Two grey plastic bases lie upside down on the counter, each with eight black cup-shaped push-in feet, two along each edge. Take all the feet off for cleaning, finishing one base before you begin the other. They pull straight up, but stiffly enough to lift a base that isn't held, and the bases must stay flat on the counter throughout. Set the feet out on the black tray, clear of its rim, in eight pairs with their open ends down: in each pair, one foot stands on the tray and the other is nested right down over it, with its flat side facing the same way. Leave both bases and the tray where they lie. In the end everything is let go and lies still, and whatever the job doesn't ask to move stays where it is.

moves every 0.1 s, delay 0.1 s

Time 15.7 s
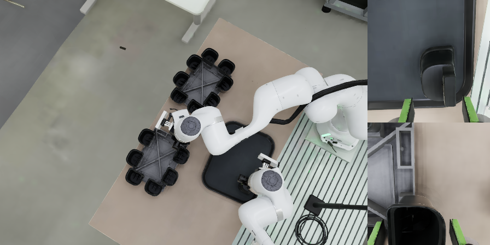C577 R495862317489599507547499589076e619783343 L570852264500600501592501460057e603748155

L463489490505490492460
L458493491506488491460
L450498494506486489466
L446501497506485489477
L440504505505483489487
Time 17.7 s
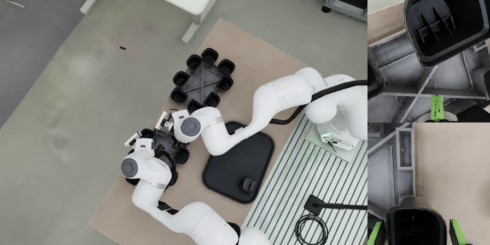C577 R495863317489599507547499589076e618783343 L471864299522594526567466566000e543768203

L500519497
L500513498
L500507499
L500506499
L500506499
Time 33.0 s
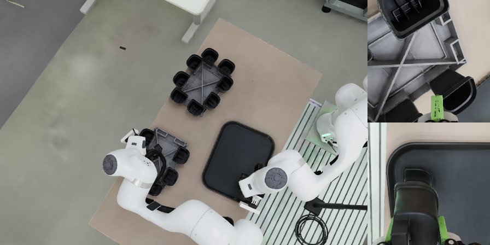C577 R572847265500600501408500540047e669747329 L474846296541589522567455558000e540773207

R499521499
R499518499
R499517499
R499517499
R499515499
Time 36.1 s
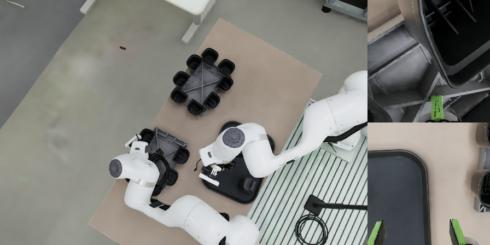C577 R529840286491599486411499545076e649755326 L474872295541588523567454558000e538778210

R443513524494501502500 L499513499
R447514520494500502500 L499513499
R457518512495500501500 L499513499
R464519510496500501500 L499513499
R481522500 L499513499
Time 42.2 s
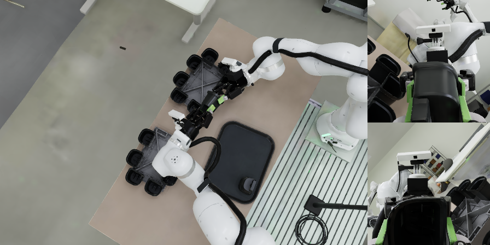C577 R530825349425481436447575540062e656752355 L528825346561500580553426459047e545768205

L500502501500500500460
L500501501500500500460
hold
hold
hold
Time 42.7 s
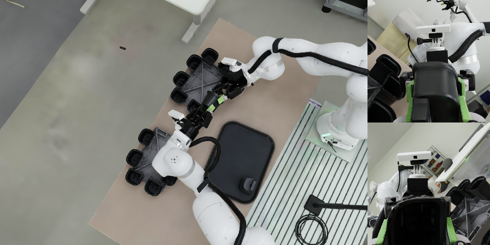C577 R530825349425481436447575540062e655752355 L527825346561500580553426459047e545768206

R500499499499500500515
R501499500499500500515
R502499502500500500515 L500501499
R503501505500501500508 L498500498
R508500511 L493499492
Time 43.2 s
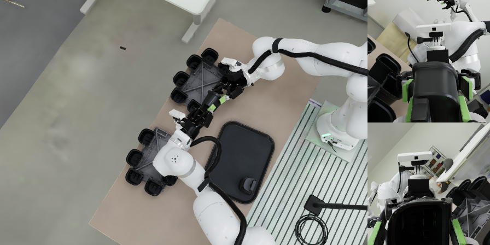C577 R530825349425481436447575540077e656752355 L528826347561500580553426460047e546768205

R513500515 L492499487
R510499512501500497500 L500501478496501506490
R504499505501501494500 L511503472493503511490
R493499494502502491460 L524502465488505517490
R488500490502503489460 L530506461486506520490
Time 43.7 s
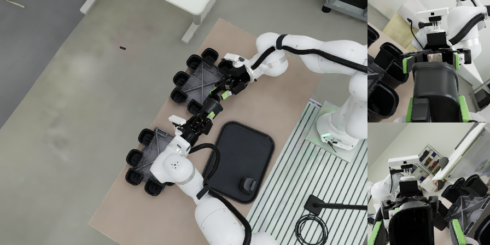C577 R532826353424486437452577541075e658751355 L529826337562512577560430462047e550762200

R482501485502503487460 L536510457483507524490
R478501482502503485460 L540511455482508526490
R474502478503504483460 L544513454481508528490
R471504476503504483460 L545515453481508528490
R468505473504504482463 L545518454480508527490
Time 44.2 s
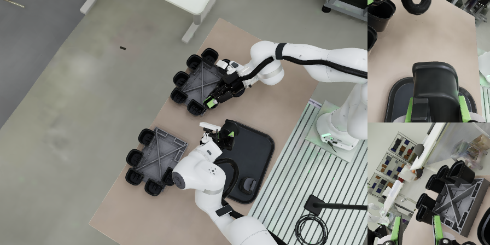C577 R522827344420509441475585547033e662748349 L549831315556560557583452470046e572749184

R466508473504504480472 L544519456480509527490
R464509472504504479481 L540521461479509527490
R463509470504503480490 L538523464479508528490
R462512470504503480500 L533525470481508526490
R461513471503504479500 L529526473483507524490
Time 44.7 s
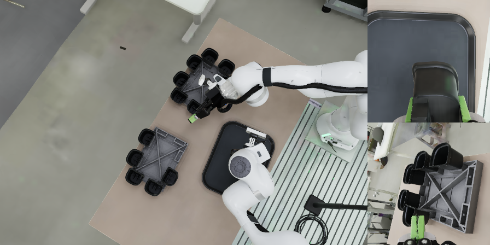C577 R504831327425540447507584553000e653752343 L571842294524595521593484466046e590746171

R462514471504504480500 L521529479485505518490
R464513474504503481500 L516529485488504515490
R477509486502502488500 L507518495494503508490
R477509488502502489500 L500520501499501503490
R474511483502502486500 L496526502
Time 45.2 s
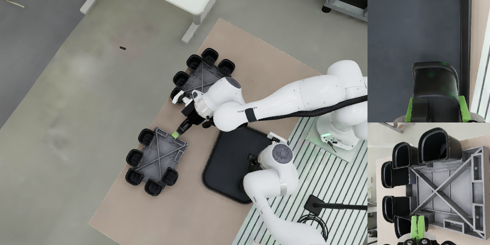C577 R488837313438563453534575556000e637762337 L581854285500600500591500459046e592746174

R465514474503503483500 L498533500
R465515476503503485500 L500527502
R472513486503502488500 L499514502
R475509489502501489500 L499511501
R480508489501501492500 L500509501
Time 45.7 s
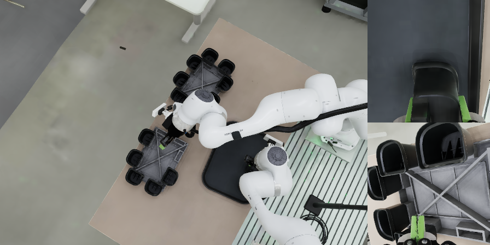C577 R475844301454578457552563558000e623778331 L580866285500600500591500459046e589747178

R483507491501501494500 L500506502
R491502498501501497500 L499502501
R497499502
R500498504
R501500504
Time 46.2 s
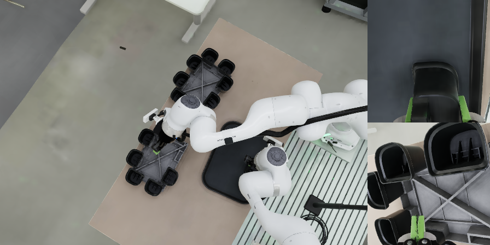C577 R469846297459581459557558558000e615790330 L580868285500600500591500459046e588747180

R501500503
R501500503
R501499502
hold
hold
hold
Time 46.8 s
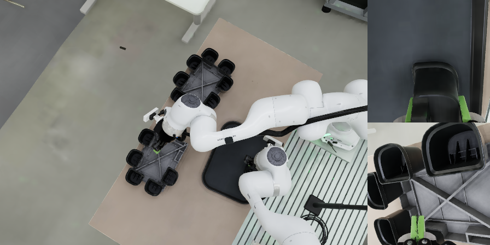C577 R469846298459582459557558558000e616789330 L580868285500600501591501459046e588747180

hold
hold
R500506501 L500501500500500500514
R500511501 L500501500500500500511
R499523501 L500498500500500500511
R499529499 L500494500
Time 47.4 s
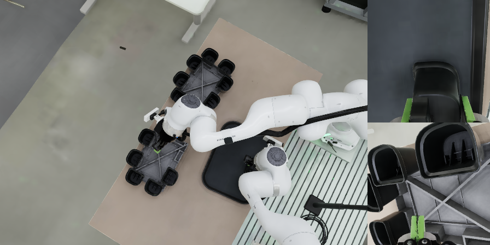C577 R470850299460582459558557558000e616790330 L580868285500600501591501459055e588747179

R499536499 L501481500
R499536499 L501472499
R499531499 L501462499
R498528500 L502460498
R499519500 L499467491501496497519
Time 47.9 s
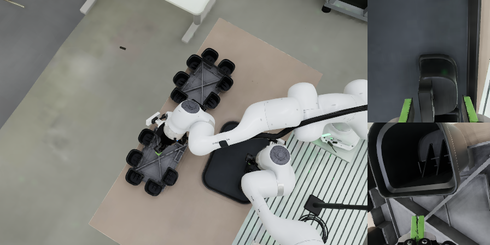C577 R470867298460582459558557558000e614794330 L580857286499600501591501460058e592747174

R499513499 L496475482502492495519
R499508499 L489485474504488492516
R499507499 L486488471505485491506
R500508500 L479490471506482489500
R501511501 L475492472506480488500
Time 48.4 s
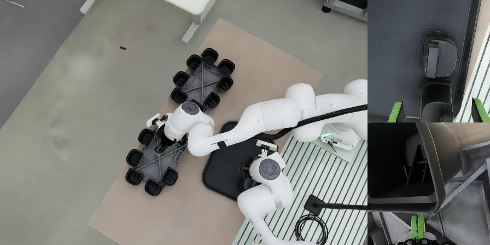C577 R470872298459582459557558558000e613796330 L574847276509599508598493480077e599747161

R502514501 L467491478506477487500
R504517501 L462490482505475487500
R504517501 L455488489503473486500
R504517501 L451487493503472486500
R504517501 L445486500502471486500
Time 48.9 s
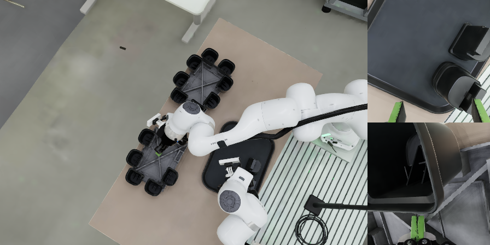C577 R469872298458581458557559557000e613796330 L553843266523594524592471525077e601748155

R504517501 L442487504501471487500
R504517501 L439487510498470487500
R504517501 L437488513497470488500
R504517501 L436489516496470489500
R504517501 L435490517495470490500
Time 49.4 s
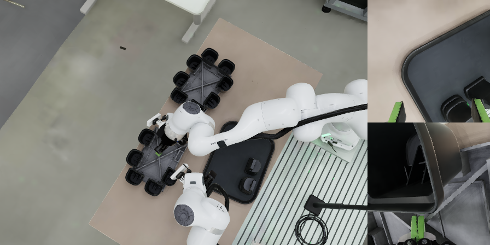C577 R469872298458581458557559557000e613796330 L520838269525590536555456571077e587746166

R504517501 L435492518494470491500
R504517501 L436493520493469491500
R504517501 L438496520491469492500
R504517501 L440497520490470493500
R504517501 L443498519490470493500
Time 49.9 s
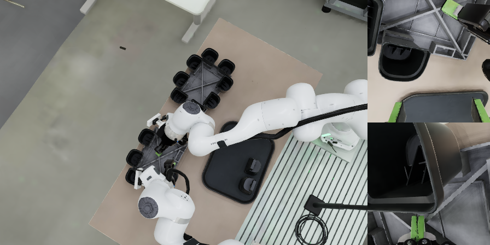C577 R469872298458581458557559557000e613796330 L485837277517591538498462593077e566749180

R504517501 L446499518490470493500
R504517501 L450501516489470494500
R504517501 L454503518488470494500
R504517501 L460505516489471494500
R504517501 L463506515489472494500
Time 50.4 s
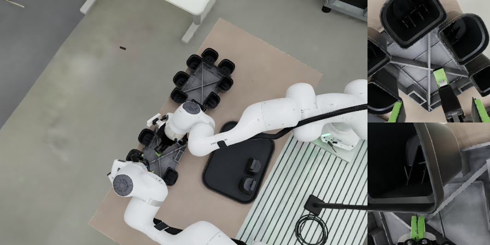C577 R469872298458581458557559557000e613796330 L459840285509596527443483581077e547761193

R504517501 L469508512490474495500
R504517501 L474510512491477496500
R504517501 L482514511493482497500
R504517501 L487515509494485498500
R504517501 L495519507497492499500
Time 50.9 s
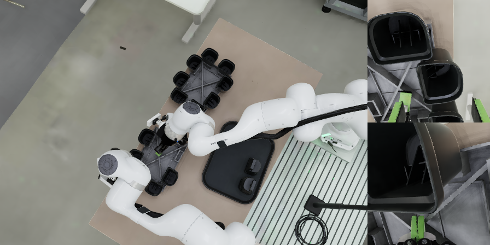C577 R469872298458581458557559557000e613796330 L444848291508598516414499550077e534777205

R504517501 L501521506
R504517501 L504521504
R504517501 L504520505
R504517501 L504514505
R504517501 L503510504
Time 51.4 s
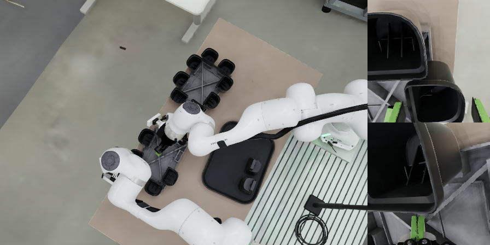C577 R469872298458581458557559557000e613796330 L444860293507599514411500546077e533781208

R504517501 L502503502
R504517501 L502500502
R504517501 L502498502500501500460
R504517501 L502498502500501500460
R504517501 L502497502500501500460
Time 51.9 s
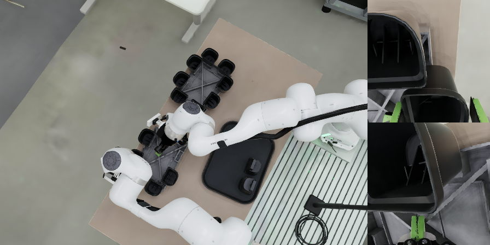C577 R469872298458581458557559557000e613796330 L444863293507599514412500547063e532782209

R504517501 L501497502500500500460
R504517501 L501497502500500500460
R504517501 L501497502500500500460
R504517501 L501497501
R504517501 L501497501
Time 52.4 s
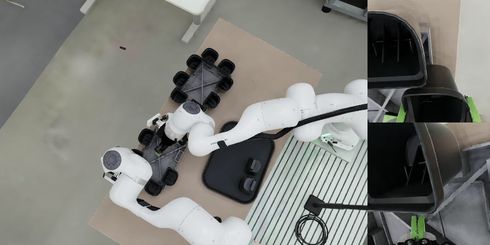C577 R469872298458581458557559557000e613796330 L444863293507599513412500547062e533782209

R504517501 L501497501
R504517501 L501497501
R504517501 L500495501
R504517501 L500494500
R504517501 L499493500
R504517501 L499493499
R504517501 L499492499
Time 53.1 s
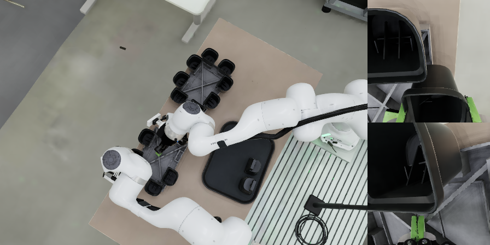C577 R469872298458581458557559557000e613796330 L444861293508599514412500547062e533782209

R504517501 L499492499
R504517501 L499492499
R504517501 L500496497
R504517501 L499492497
R504517501 L499486497
